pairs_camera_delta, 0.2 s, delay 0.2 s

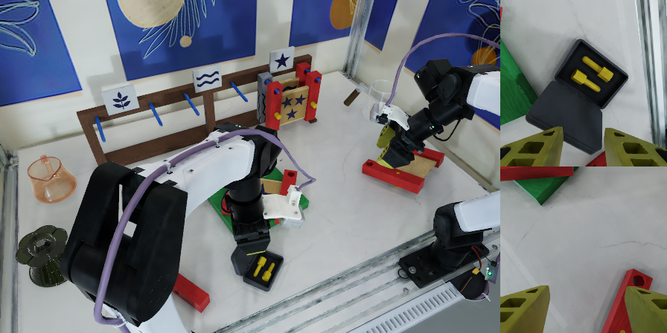R 305 -32 819, -54 50 67, 26 -66 71, 55. L 7 145 693, 12 73 67, 14 66 -74, 29. Camera 693, 0 -71 -70

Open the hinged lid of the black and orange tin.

R: position x=+0 y=+0 z=+0 rotation rx=+0.1 ry=-0.1 rz=+0.0 grip=+1 | L: position x=+7 y=-1 z=+15 rotation rx=+3.8 ry=-21.6 rz=-11.9 grip=-8
